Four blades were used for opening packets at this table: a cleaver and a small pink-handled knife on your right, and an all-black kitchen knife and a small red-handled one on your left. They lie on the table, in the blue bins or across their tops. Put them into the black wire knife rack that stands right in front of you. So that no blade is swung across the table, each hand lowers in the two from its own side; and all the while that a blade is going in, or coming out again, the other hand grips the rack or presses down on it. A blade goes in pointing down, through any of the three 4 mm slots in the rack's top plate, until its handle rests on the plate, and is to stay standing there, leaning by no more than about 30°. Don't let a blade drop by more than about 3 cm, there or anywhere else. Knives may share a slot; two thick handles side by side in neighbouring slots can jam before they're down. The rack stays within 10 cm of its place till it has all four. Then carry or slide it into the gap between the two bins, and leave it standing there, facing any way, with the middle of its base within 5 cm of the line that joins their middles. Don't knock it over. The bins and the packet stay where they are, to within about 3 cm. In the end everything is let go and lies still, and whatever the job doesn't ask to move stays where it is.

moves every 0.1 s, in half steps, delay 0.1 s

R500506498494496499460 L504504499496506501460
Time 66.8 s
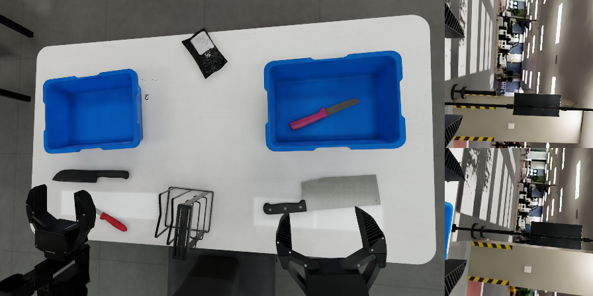C579 R519598239488500599599493512094e517592093 L397606242508483598599495491095e390599102

R499514496490490500460 L509508498494512501460
R500522492482482498460e587470496 L518514494489522504460e415488495
R500534490475476494472e611460499 L524522493482528506460e387482499
R499538487472472489488 L531524491482534508466
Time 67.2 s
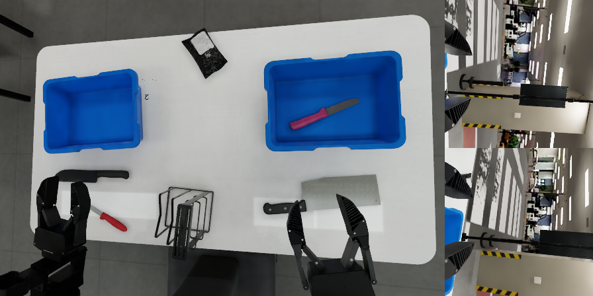C579 R519602237478510597597495522054e525589093 L399608242519490598598494480053e382598101

R499538487471474491495 L533522489482534506476
R501534488474474490500 L525522489481532510488e416478516
R501534488474474488500 L525520491483532510500e417478522
R502536490475474486500 L527520492485534513500
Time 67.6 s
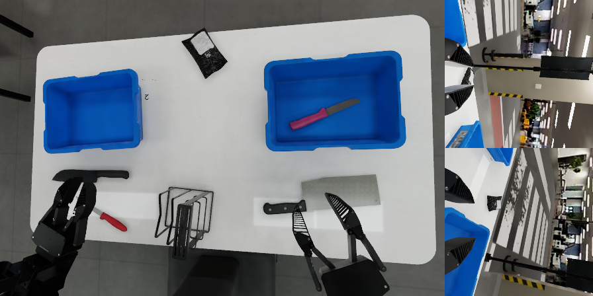C579 R518610234461531587591495542047e542583096 L406614240543505590590495458025e364594103

R502534490475474484500 L527522492485532513500
R504536491475474484500 L524518493487532513500
R504536491477474484500 L526520494487532513500
R504536491477474482500 L524520495486532515500
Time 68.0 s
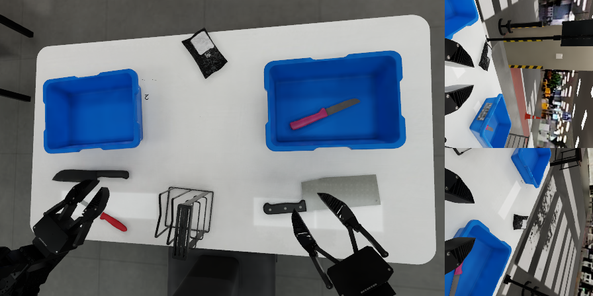C579 R518619231449553568579496562047e557576106 L412620237564521574576496435024e350591111

R502536490478474480500 L526520496488532516500
R500536490480472481500 L526518494490532516500
R500540490480472479500 L526522494488532516500
R504542491481474477500 L526522494490532518500
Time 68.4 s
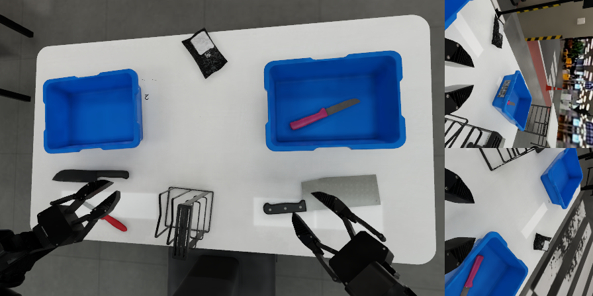C579 R519626229446569549564496576047e568569118 L418624235576535555559497420024e342588123

R501540488481474477500 L526522496492532519500
R503540488481474475500 L526522496492532519500
R503538488483472476500 L524524495494532519500
R503538488485472474500 L526522496495532519500
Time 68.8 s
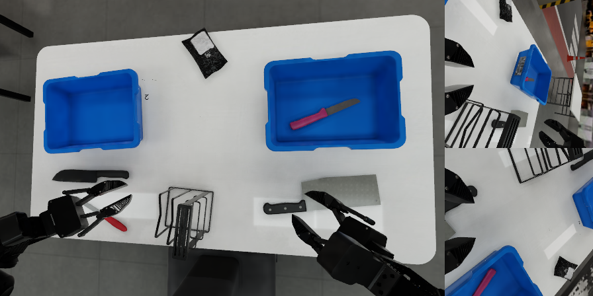C579 R519633226451581531550497586047e574561131 L423629233581547536542497409024e337587135

R503540488488472473500 L526524496495532519500
R503538488488472473500 L526522496497532520500
R503538488488474473500 L524522495497532520500
R500536492492474473500 L526522496499532520500
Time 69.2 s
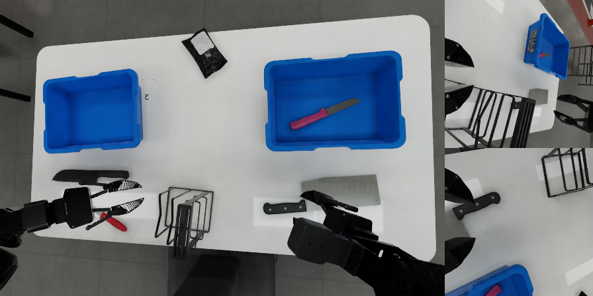C579 R520641224466593512529498596047e576558145 L428634231579561512516498401024e338587150

R494536490491472475500 L525522498501532521500
R496538489492472473500 L528522494501532521500
R496538489494474474500 L528522496501532521500
R497540487496474474500 L519512498502520511500
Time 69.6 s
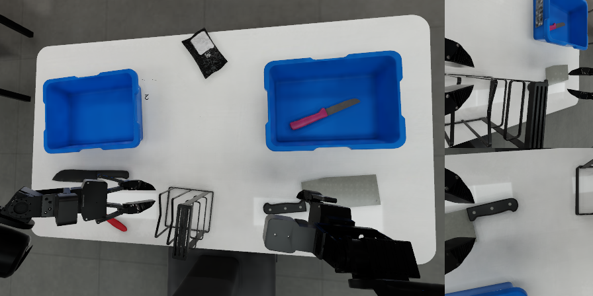C579 R520648222481598504511499599047e573564152 L433639229571571497496500400024e341587160

R498542489498472473500 L505502503501506502500
R496542491498482481500 L497502503
R496538493498492491500
R501532496499496496500
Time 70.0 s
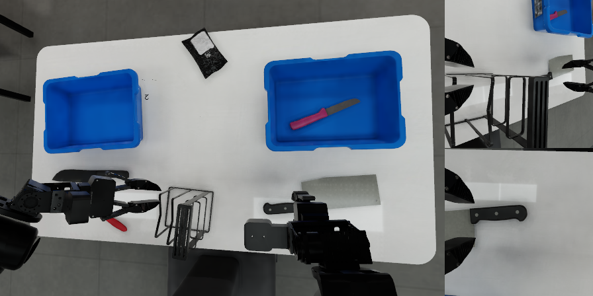C579 R520656220497600501495499600047e569570157 L434640229568573493490500400024e343587164

R500526498499496496500
R500520498
R500518498500496498500
R502516500
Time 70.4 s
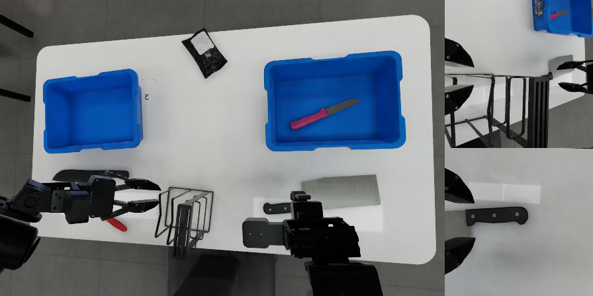C579 R520660220499600500493500600047e568572157 L434640229568573493490500400024e343587164

R499518496499498496500
R499518496
R499512498
R503506503
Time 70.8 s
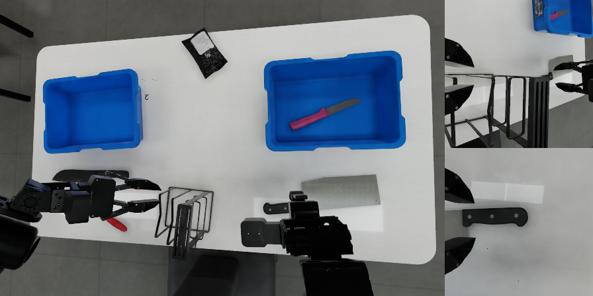C579 R520663220501600500492500600047e567573157 L434640229568573493490500400024e343587164

hold
hold
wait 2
R499516496500496500500 L511508496
R498532491500494498500 L522516495
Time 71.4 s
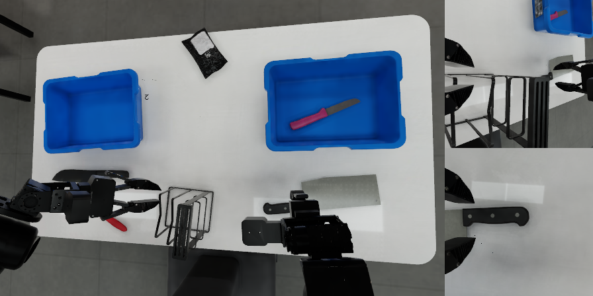C579 R520664220501600501491500600047e566574157 L434640229568573493490500400024e343588165

R498544489 L535528492
R498550491 L541536493
R503538495 L537532492
R503524495 L530526495
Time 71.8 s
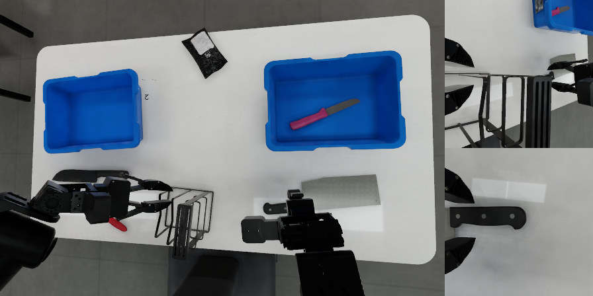C579 R520671220501600501489499599047e564576157 L441646228568573493490500400024e347591165

R501512496 L519518498
R499506496 L513510499
R501502496500500500460 L506504501
R500502498500500500460 L504500501
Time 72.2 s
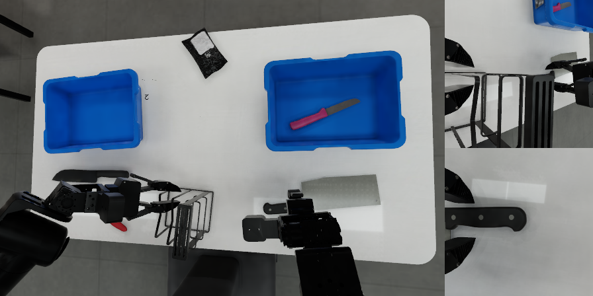C579 R520674219502600501489499599042e564577157 L444649228568573493490500401024e349592165

R500502498500500500463
R500500498500500500468
R500500498500500500468
R500500498500500500468
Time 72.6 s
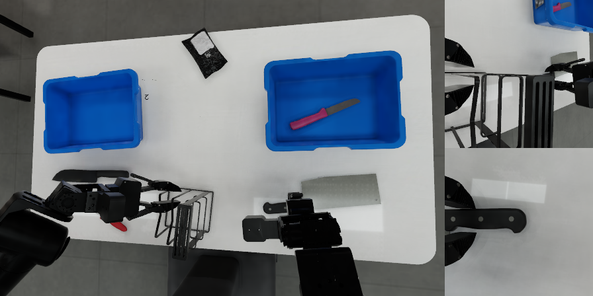C579 R520674219502600501489499599033e564578157 L444649228568573493490500400024e350593166

L502500500500502500475
L502500500500502500475
L500500500498500500484
hold
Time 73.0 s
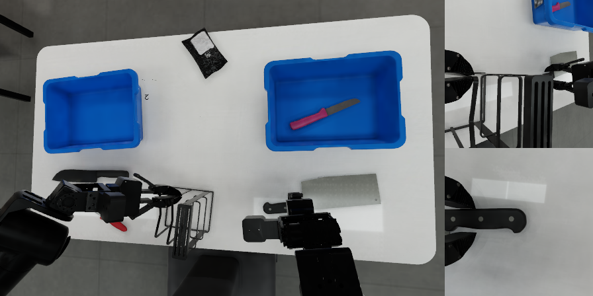C579 R520674219502600501489499599033e564577157 L444649228568573493489500401002e350593166

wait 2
R500488500
R500478500
R499452504
R500430508
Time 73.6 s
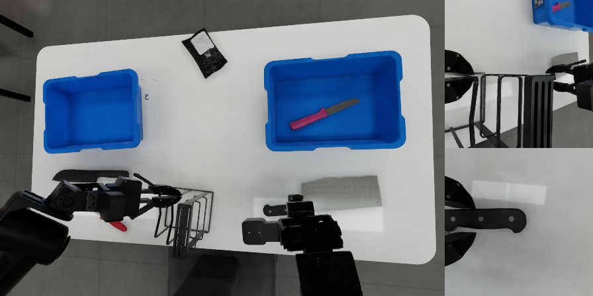C579 R520670217502600499489501599033e565576157 L444649228568573492490499401002e350593166

R499440512
R497440512
R497430505
R497418512503500503490
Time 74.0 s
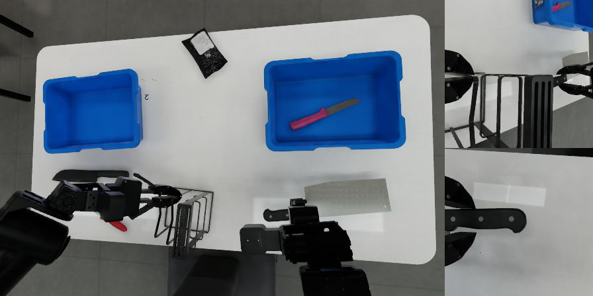C579 R520660217502600499489501599033e568572156 L444649228568573492490499401002e350593166

R497448512
R496450507503502505490
R493436496500504508490
R492420498502506511490
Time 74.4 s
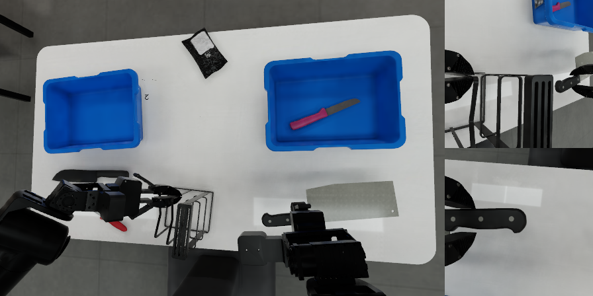C579 R519646216498600499491501600033e571566155 L444649228568573492490499401002e350593166

R494450501503504507490
R491454494504504511490
R484442480500508518490
R487428485502510519490
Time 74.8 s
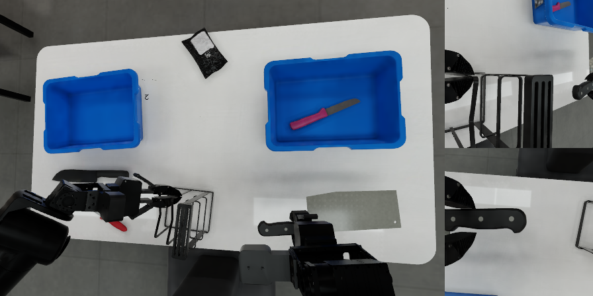C579 R517636213488599498496502600033e575557152 L444649228568573492490499401002e350593166

R483428484503510521490
R484430480503510521490
R488434483504508519490
R489438485504508517490
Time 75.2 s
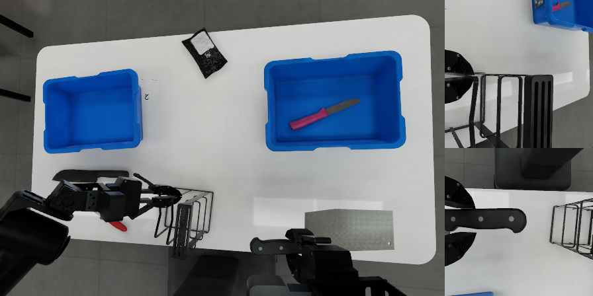C579 R513624208473596499503501600033e579540148 L444649228568573492490499401002e350593166

R495444487505508515490
R498454489504508511490
R498466491502506511490
R494472492502504509490
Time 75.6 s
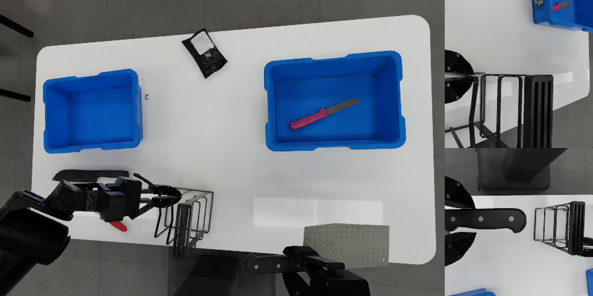C579 R511614204462593502508501600032e578513146 L444649228568573492490499401002e350593166

R495476495503504507490
R495478497503502507490
R495482497503502507490
R497484497
